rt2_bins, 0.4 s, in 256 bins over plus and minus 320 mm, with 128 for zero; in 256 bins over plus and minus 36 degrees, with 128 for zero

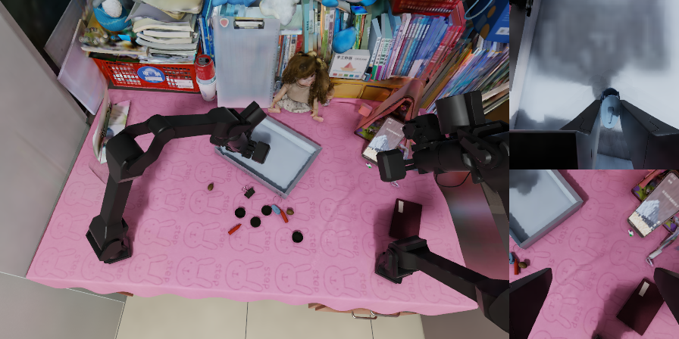R 183 -322 282, 47 16 -87, 31 -95 -1, 86. L 347 54 36, 32 -13 -94, -36 -93 0, 12. Camera -183 -1 830, 50 1 -87, 6 -100 2

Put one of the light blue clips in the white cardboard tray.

0 128 128 128 128 128 128 0 128 128 129 128 128 127 184
